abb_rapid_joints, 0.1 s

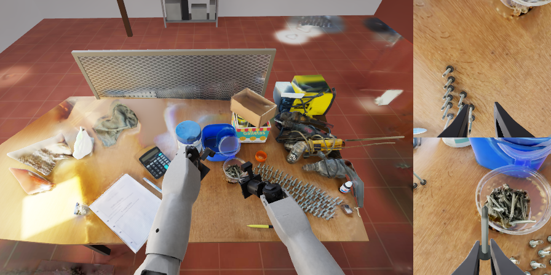R joints -1 -9 15 79 1 -27 21, 591 -91 116, 63 43 -65, 51 -86 -7, 10. L joints 13 -3 -8 -75 -65 54 67, 602 91 152, 18 -16 -97, -66 -75 0, 25. Torso joints -65. Base. Camera 157 58 952, 64 0 -77, -1 -100 -1
T_ROB_R: MoveAbsJ [-1.1,-9.5,15.1,78.5,0.7,-27.0,20.7], vmax, fine, tool0;
T_ROB_R: g_MoveTo 10.5;
T_ROB_L: MoveAbsJ [13.0,-2.9,-8.1,-75.5,-65.1,54.1,67.3], vmax, fine, tool0;
T_ROB_L: g_MoveTo 24.7;
Set_torso [-65.0];
Set_base [0.0,0.0,0.0];

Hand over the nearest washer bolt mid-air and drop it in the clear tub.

T_ROB_R: MoveAbsJ [-3.5,-7.8,15.0,77.4,1.6,-33.1,18.3], vmax, fine, tool0;
T_ROB_R: g_MoveTo 0.0;
T_ROB_L: MoveAbsJ [17.1,-3.0,-7.1,-69.2,-68.3,54.1,69.6], vmax, fine, tool0;
T_ROB_L: g_MoveTo 25.6;
Set_base [-0.2,0.0,0.0];
